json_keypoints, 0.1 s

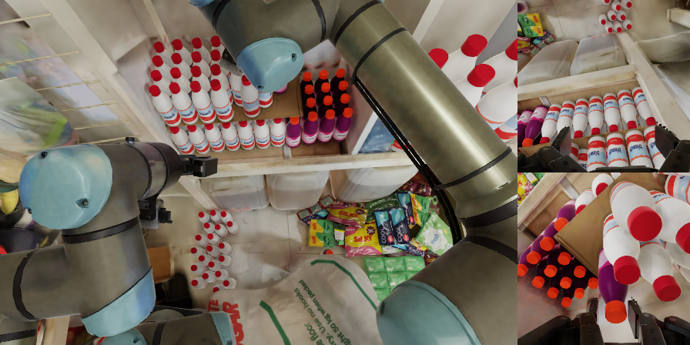R 643 152 739, 41 -25 -88, 51 86 0, 34. L 374 308 738, 48 0 -88, 1 100 1, 87. Camera 167 103 1252, 35 11 -93, 12 -99 -7
{"right": {"points": [592.9, 181.3, 844.4, 628.7, 128.3, 739.3, 656.5, 174.9, 739.3]}, "left": {"points": [316.6, 307.3, 843.0, 374.3, 361.4, 738.0, 373.6, 254.1, 737.1]}}

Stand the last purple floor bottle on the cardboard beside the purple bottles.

{"right": {"points": [591.6, 183.0, 845.4, 627.6, 130.3, 740.3, 655.1, 176.6, 740.3]}, "left": {"points": [316.6, 307.3, 843.0, 374.3, 361.5, 738.0, 373.6, 254.0, 737.1]}}
